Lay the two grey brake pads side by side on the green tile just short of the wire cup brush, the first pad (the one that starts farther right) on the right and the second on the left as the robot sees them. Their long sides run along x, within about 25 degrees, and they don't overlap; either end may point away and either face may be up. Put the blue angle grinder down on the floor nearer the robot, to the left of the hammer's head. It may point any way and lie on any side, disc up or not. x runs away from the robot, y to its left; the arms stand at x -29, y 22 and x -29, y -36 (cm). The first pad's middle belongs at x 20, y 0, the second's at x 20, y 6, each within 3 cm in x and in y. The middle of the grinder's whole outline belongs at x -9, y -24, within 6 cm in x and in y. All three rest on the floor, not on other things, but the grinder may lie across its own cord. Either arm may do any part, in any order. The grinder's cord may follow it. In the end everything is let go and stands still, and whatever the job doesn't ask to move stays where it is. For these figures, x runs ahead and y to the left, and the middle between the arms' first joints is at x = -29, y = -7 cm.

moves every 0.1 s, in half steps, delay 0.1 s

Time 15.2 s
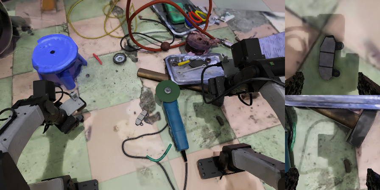C562 R571647335496595532599500514079 L430680317508597521573508432065

R510462490508492503500 L506528489495508503500
R504462489508490503500 L506522489495508503500
R498462487508490503500 L504516489495506503500
R492466486508490501500 L504512491495506503500
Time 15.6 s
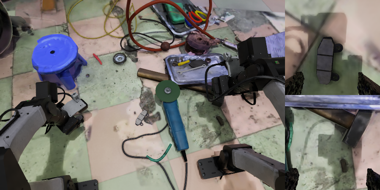C562 R573646335495595532599500514079 L430682317508597521572509431065

R492466486508492501500 L502510488493506503500
R494466489508494501500 L504510487494506501500
R494468489506494501500 L504510487494506501500
R496472491506494503500 L504510487494504501500
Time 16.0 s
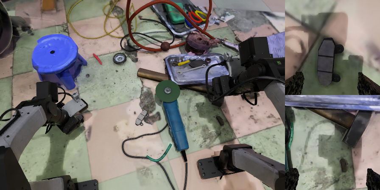C562 R573645335495594533599500515079 L430682317508597521571509431065

R495484493 L502508488496504501500
R497496493 L502506490
L499502494
hold
